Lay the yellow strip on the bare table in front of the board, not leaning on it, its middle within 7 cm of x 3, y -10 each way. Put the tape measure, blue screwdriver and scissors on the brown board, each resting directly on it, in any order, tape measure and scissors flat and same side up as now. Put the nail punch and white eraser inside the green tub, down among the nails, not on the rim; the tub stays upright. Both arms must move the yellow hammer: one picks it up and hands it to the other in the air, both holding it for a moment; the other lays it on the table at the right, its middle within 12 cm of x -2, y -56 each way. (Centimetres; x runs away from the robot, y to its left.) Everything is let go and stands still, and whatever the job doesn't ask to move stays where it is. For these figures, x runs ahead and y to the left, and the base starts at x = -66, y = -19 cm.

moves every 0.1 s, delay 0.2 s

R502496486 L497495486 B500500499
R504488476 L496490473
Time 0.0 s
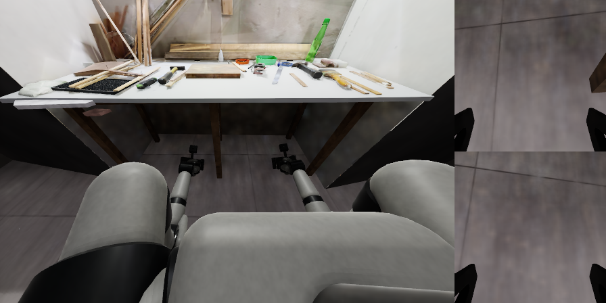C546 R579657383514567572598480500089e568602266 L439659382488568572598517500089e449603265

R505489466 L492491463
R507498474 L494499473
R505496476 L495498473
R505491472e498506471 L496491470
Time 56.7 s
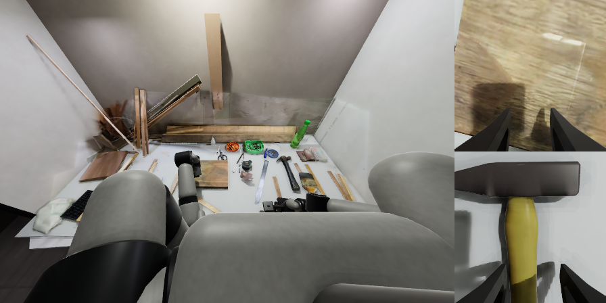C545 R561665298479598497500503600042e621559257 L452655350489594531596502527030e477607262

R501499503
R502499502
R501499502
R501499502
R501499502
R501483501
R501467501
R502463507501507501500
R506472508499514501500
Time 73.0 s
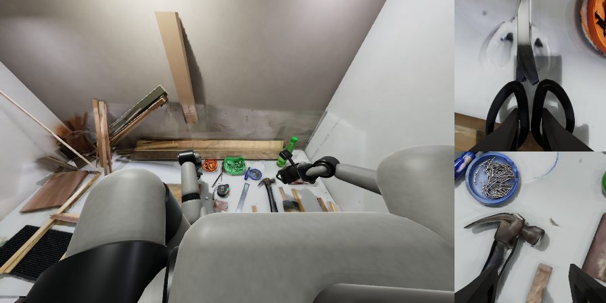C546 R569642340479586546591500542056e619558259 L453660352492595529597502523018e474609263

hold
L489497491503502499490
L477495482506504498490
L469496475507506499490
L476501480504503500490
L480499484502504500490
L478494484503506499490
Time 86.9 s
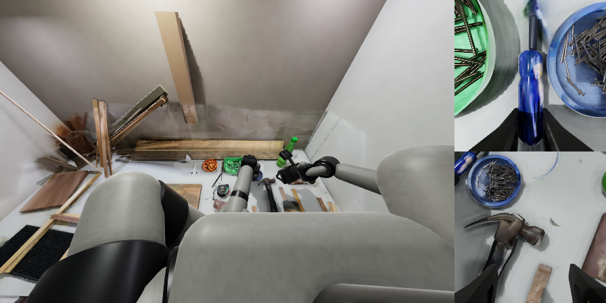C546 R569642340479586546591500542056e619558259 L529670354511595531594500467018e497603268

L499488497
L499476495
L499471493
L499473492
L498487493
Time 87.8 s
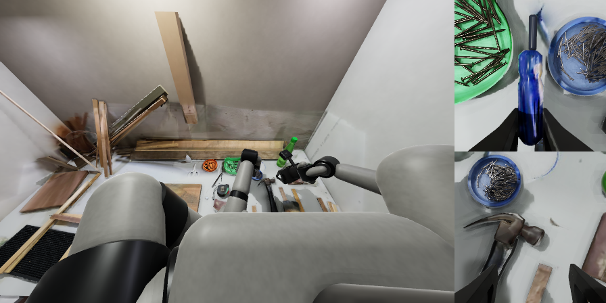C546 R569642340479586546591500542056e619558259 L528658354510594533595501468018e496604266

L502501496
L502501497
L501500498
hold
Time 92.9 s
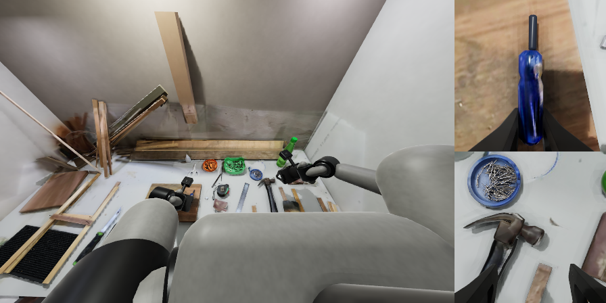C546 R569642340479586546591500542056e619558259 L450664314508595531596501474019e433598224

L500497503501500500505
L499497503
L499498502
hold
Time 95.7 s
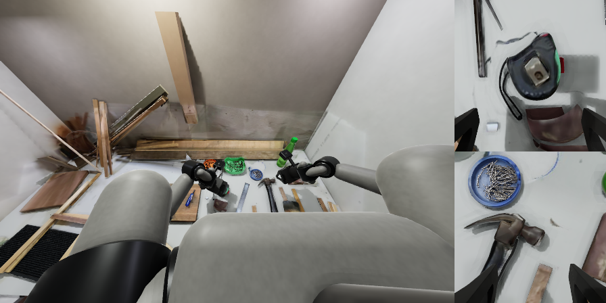C546 R569642340479586546591500542056e619558259 L487651328522594525587492451082e439601251

L512503503499498502500
L511505499498499502500
L505504501499499504500
L507504501498499503500
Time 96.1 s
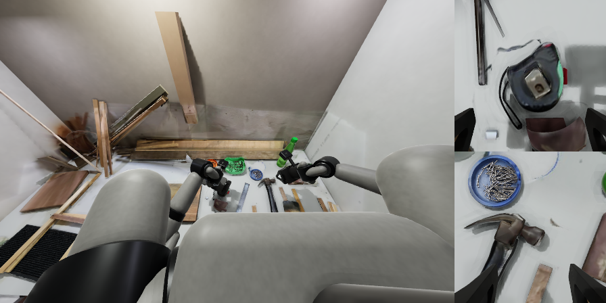C546 R569642340479586546591500542056e619558259 L490653330515596525589498454087e447605253

L507502503
L505500502499500502500
L502498501
L499497501
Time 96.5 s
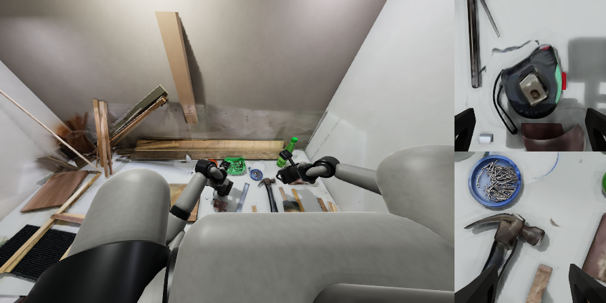C546 R569642340479586546591500542056e619558259 L492655330513596523589499455087e450606254

L499497502
L499498501
L499498501
L500498500
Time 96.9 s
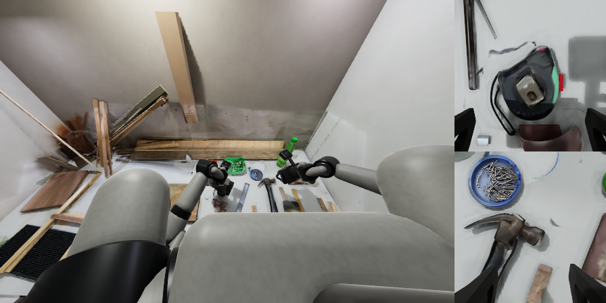C546 R569642340479586546591500542056e619558259 L492655331513596523589499454087e451606255

L500498500
L500498500
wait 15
L500498500
hold
L500502500502498499500
L501505501503496499500
L501506500503496498500
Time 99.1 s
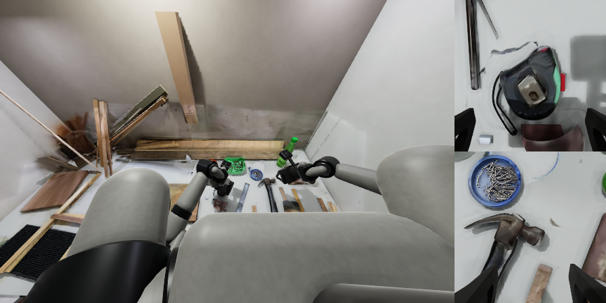C546 R569642340479586546591500542056e619558259 L492655331512597523589500454087e451606254

L502507499504496497500
L502506500505496497500e507505482
L500507498504497498500e509506481
L504508496502497496500
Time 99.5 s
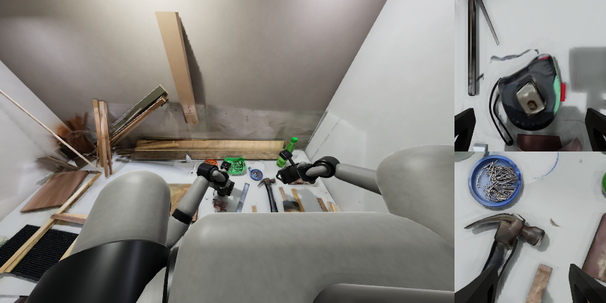C546 R569642340479586546591500542056e619558259 L493657332512595530591502459087e452607251

L504506500502497496500
L502505500502497497500
L502506501501497498500e512504492
L501508500e514504493
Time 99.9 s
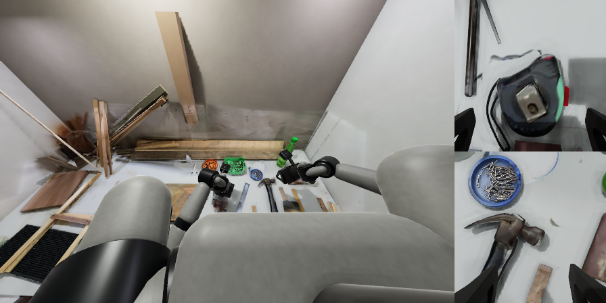C546 R569642340479586546591500542056e619558259 L493660332513593534593501462087e455609246

L504506500499498498500
L503507499
L502508500
L501507500
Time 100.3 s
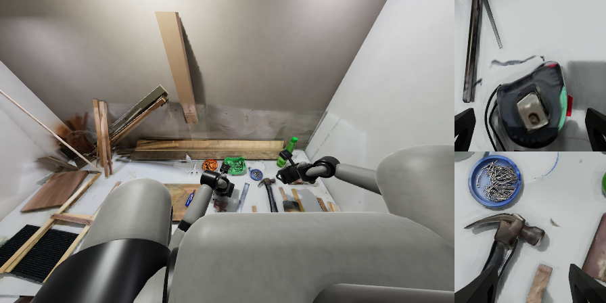C546 R569642340479586546591500542056e619558259 L493662333512593535594502465087e459610245

L502505502
L503505503
L502505503e507501498
L502504504e507501498
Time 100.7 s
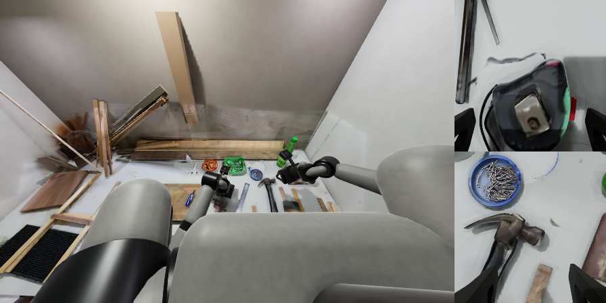C546 R569642340479586546591500542056e619558259 L493665332511593534594502466087e459611245

L505505502
L505507499
L504504499
L503501500
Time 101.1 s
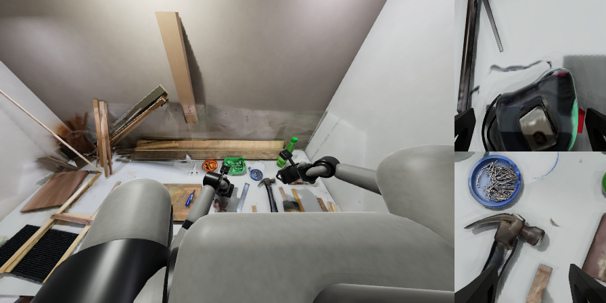C546 R569642340479586546591500542056e619558259 L493667334510593535594503466087e461611245

L503500500
L503500499
L502500499
L503500500
L502500499
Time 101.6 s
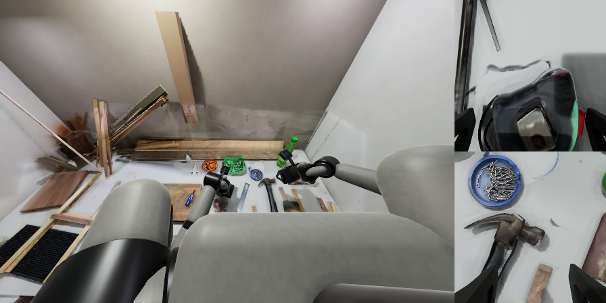C546 R569642340479586546591500542056e619558259 L493668334511593535594502466087e461611245

hold
hold
hold
hold
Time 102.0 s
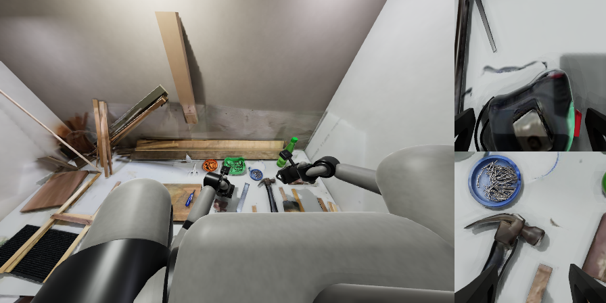C546 R569642340479586546591500542056e619558259 L494668334512593535594501465087e461611245

hold
L500499500500500499493
L500499499500500500493
L499499499500500500460
L499499500500500500460
L499499500500500500460
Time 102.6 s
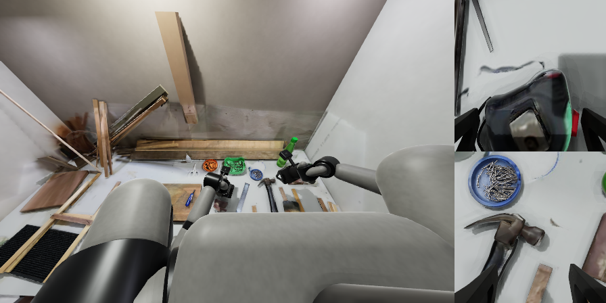C546 R569642340479586546591500542056e619558259 L494668334513593534594500465073e461611245

L499499500500500500460
L499499500500500500460
L499499500500500500460
L500487501
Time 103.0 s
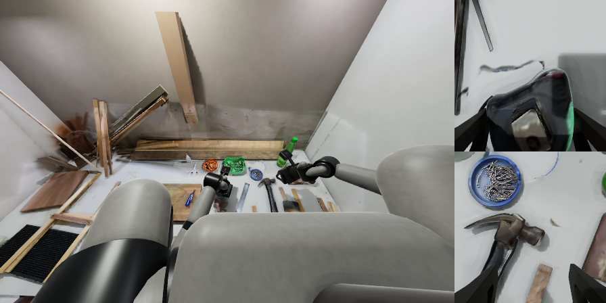C546 R569642340479586546591500542056e619558259 L494668334513593534594500465063e461611245

L500476502
L501469503
L500469504
L500479506
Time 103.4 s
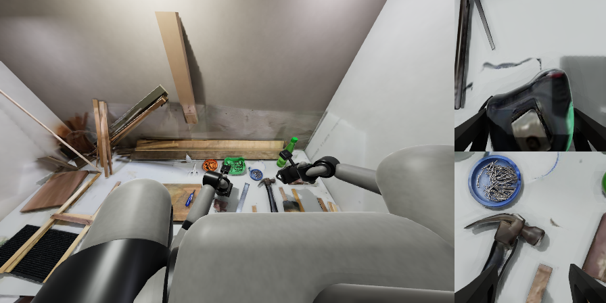C546 R569642340479586546591500542056e619558259 L494664333513593534594499465063e461611245

L501490505
L500496503
L500497502
L500497502
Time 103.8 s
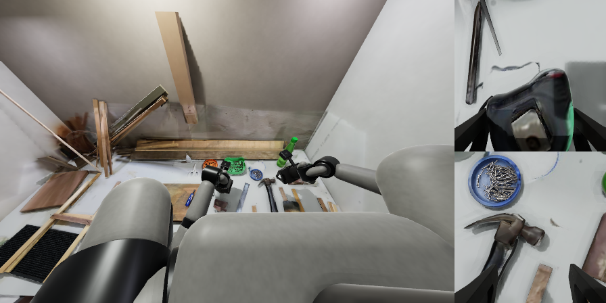C546 R569642340479586546591500542056e619558259 L494657334513593534594500465063e462611246

L500497502
L500497502
L500498501
hold
hold
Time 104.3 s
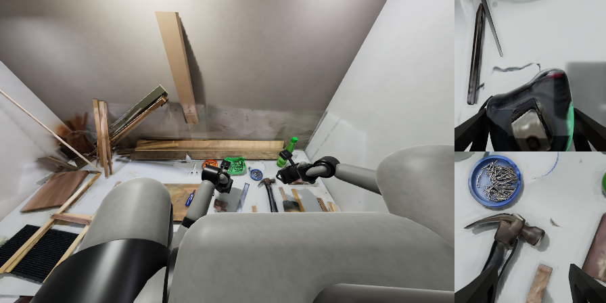C546 R569642340479586546591500542056e619558259 L494657334513593535594500465063e461611246

hold
L486495497501500499490
L472491494502501497490
L464491492502502496490
L467496488500503498490
L469496487500503498490
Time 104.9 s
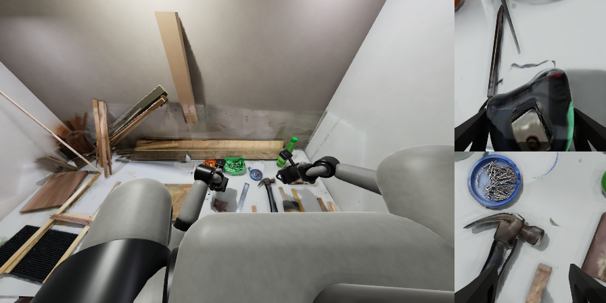C546 R569642340479586546591500542056e619558259 L487654334515592537594499466063e456610245

L469495490
L467497489499502500490
L469498488498503500490e467482490
L468498489498502500490e467480491
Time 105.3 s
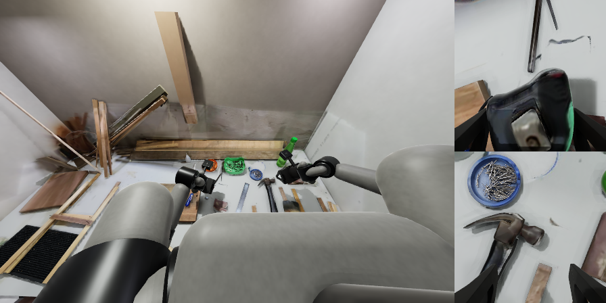C546 R569642340479586546591500542056e619558259 L473652331517591537593497464063e444606239

L466499490498501502490
L464500490498501503490
L470499489498502501490
L470499489498502502490
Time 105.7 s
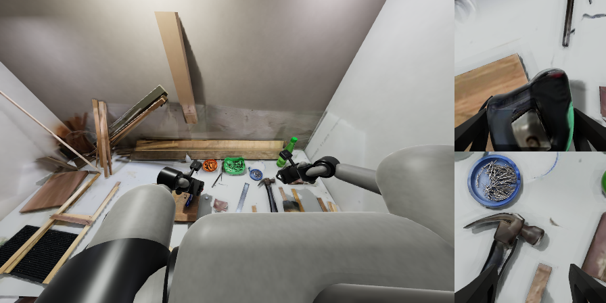C546 R569642340479586546591500542056e619558259 L459651328516592535593498463063e434600236

L469499488497502503490
L469499489497502503490e477476493
L469502490498502504490e476473494
L464504489498503506490
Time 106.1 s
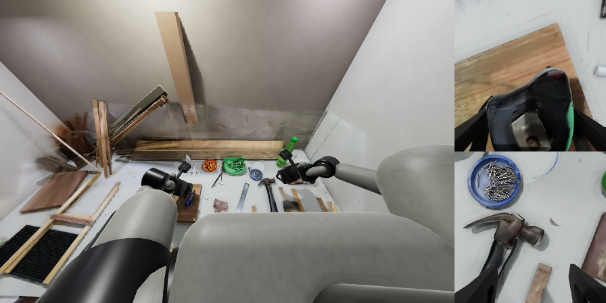C546 R569642340479586546591500542056e619558259 L446650325513594532593500462063e426593232

L465505488497503506490
L483504491497502503490
L494512494500501499490
L495516497502501496490
